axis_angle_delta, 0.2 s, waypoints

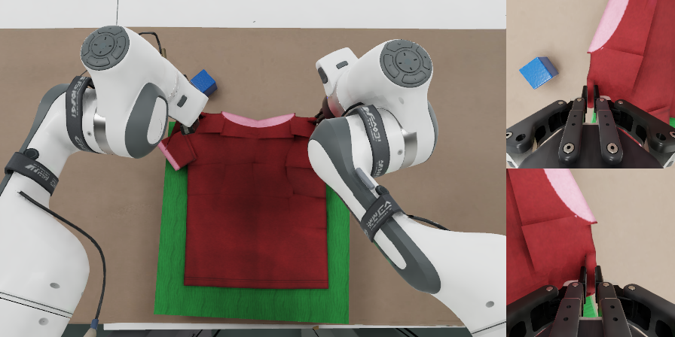R 635 -156 125, 5 16 -99, 95 -31 0, 11. L 653 130 123, 3 -17 -99, -99 -16 0, 11. Camera 431 -11 863, 12 1 -99, 0 -100 -1

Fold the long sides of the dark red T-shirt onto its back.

right position: 0.1 0.0 -0.1; rotation: 0.41 -0.85 -0.33 0.2; gripper: 0.0
left gripper: 0.0
